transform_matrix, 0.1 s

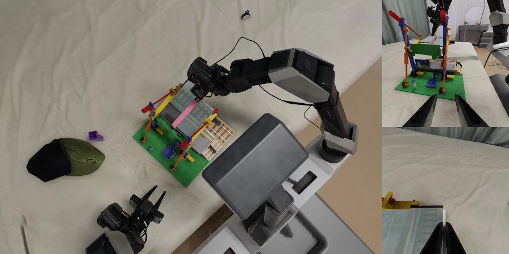R 446 -152 193, 53 -5 -85, 9 -99 12, 4. L 260 200 133, 22 -82 -53, -96 -26 0, 29. Camera 207 104 1060, 15 -14 -98, -67 -74 0
right matrix: 0.846 0.092 0.526 0.446 0.139 -0.989 -0.052 -0.152 0.515 0.117 -0.849 0.193; gripper: 0.004
left matrix: 0.145 -0.964 0.222 0.260 -0.515 -0.265 -0.815 0.200 0.845 0.004 -0.535 0.133; gripper: 0.029

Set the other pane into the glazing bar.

right matrix: 0.850 0.095 0.518 0.443 0.143 -0.988 -0.053 -0.145 0.507 0.119 -0.854 0.191; gripper: 0.000
left matrix: 0.144 -0.964 0.222 0.260 -0.515 -0.264 -0.816 0.200 0.845 0.003 -0.534 0.133; gripper: 0.028
